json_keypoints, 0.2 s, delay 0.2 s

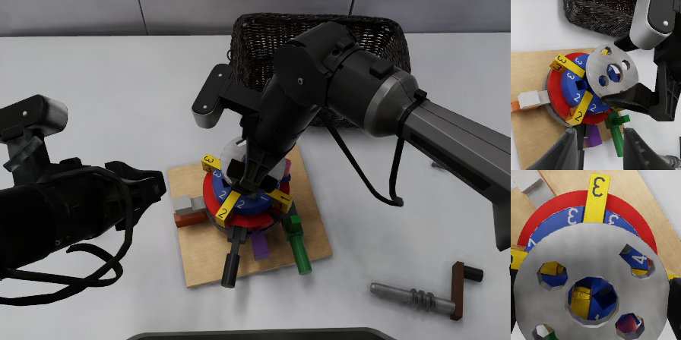R 313 5 162, 10 26 -96, 94 -34 0, 86. L 213 115 279, 59 -46 -66, -10 -85 51, 24. Camera -9 9 698, 50 -1 -87, -1 -100 1
{"right": {"points": [301.4, -27.1, 276.8, 263.5, 22.8, 161.7, 362.7, -13.4, 161.7]}, "left": {"points": [142.4, 170.2, 359.2, 210.8, 95.8, 290.8, 215.0, 133.6, 268.2]}}

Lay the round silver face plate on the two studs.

{"right": {"points": [300.9, -19.2, 269.9, 281.4, 22.1, 154.2, 342.9, 0.3, 154.5]}, "left": {"points": [142.5, 170.2, 359.2, 210.8, 95.6, 290.8, 215.1, 133.8, 268.0]}}
